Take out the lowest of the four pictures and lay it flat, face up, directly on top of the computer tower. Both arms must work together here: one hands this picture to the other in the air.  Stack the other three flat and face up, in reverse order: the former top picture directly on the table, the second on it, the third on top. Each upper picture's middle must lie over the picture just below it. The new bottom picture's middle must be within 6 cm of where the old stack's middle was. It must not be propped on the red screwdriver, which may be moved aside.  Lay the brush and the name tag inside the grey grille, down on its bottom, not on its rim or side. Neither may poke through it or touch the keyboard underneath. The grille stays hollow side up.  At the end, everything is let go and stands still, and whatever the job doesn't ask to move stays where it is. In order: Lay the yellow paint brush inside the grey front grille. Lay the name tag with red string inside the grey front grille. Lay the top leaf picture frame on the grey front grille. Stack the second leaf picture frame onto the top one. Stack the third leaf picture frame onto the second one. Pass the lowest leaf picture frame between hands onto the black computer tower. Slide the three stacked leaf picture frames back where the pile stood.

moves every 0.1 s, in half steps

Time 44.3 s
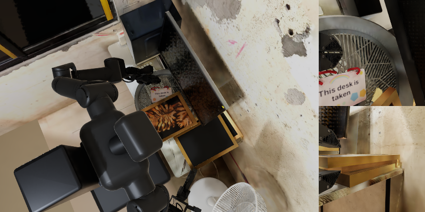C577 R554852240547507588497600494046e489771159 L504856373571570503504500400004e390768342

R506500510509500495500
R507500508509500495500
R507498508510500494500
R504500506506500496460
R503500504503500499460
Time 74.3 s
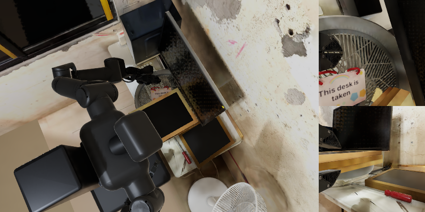C577 R504835250548514586492599488043e459750153 L504856373571570503504500400004e390768342

R566526469487502505500
R565524471483502507513
R567524472478500509513
R559516477480500508510
R559516479480498510516
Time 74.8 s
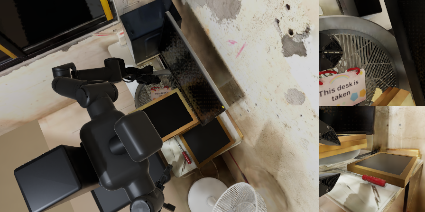C577 R520842244548533582483595472056e467748149 L504856373571570503504500400004e390768342

R562518481475498515513
R556512485480498510510e529490485
R556510485480498510517e528494489
R563520479473500514514
R561510484479498508510
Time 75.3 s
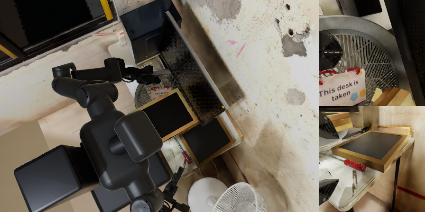C577 R534847239542555572472583453078e476746145 L504856373571570503504500400004e390768342

R560510491480498508517
R564520486475498515514
R562510490480498508511
R563514499479496508512
R559530502473498514509
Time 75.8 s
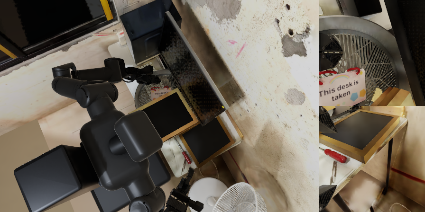C577 R547853236533574559462567436097e488750145 L504856373571570503504500400004e390768342

R556520509480498508507
R550526517486498507500
R542538518485498508500
R543532521486498507500e533554533
R528518516492498503500e517538524
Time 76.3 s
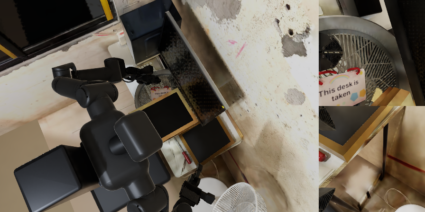C577 R557861239526584548459555427102e498760150 L504856373571570503504500400004e390768342

R522516515495500502500
R515522510494500504500
R515520514
R513516510497500501500
R508514506
